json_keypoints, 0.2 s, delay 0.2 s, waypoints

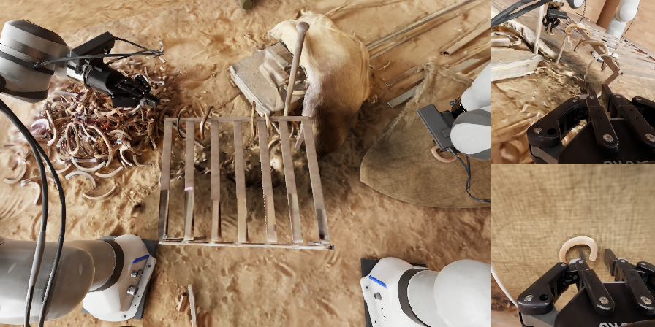R 417 -554 45, -5 -27 -96, 96 25 -12, 32. L 425 310 188, -29 -93 -21, -91 20 36, 15. Camera 89 5 702, 32 7 -95, 8 -100 -4
{"right": {"points": [423.5, -521.2, 160.4, 392.2, -560.3, 48.4, 441.9, -547.5, 42.0]}, "left": {"points": [460.4, 421.7, 212.4, 409.6, 313.1, 194.1, 441.2, 306.1, 181.5]}}

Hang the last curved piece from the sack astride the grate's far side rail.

{"right": {"points": [423.8, -525.2, 150.8, 393.3, -563.9, 38.4, 442.5, -551.4, 32.4]}, "left": {"points": [461.0, 421.5, 212.1, 409.4, 313.3, 194.1, 441.5, 305.8, 181.5]}}
